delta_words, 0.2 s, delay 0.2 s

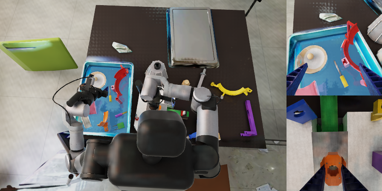R 77 1204 376, 26 96 -7, -15 -3 -99, 30. L -280 1122 496, 25 58 78, 95 -1 -30, 103. Camera 1341, -1 94 35, 100 1 0

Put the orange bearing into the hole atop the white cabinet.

R left 5 down 6 away 7 tipaway 1 close 30
